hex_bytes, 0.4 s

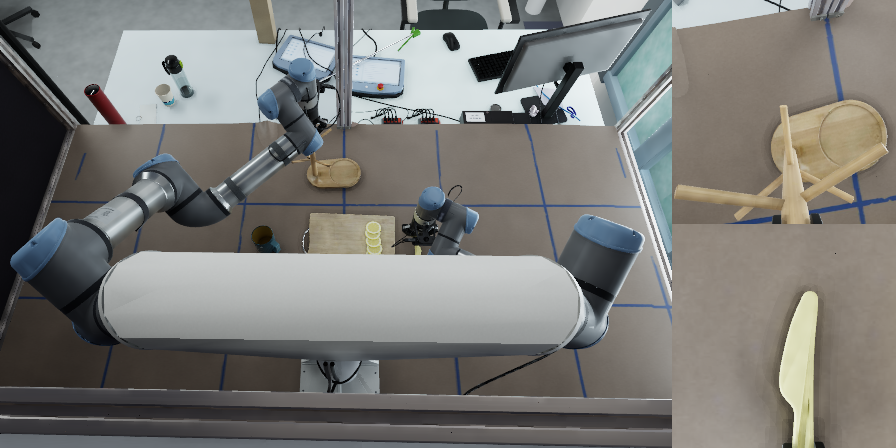R 281 1496 637, -1 100 0, -100 -1 2, 18. L -116 1226 917, -1 100 0, 98 1 -18, 23. Camera 1516, -2 91 42, 100 2 0

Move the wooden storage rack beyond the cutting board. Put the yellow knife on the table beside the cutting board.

8037FE805800800800FFC7F9800803800800800FFF
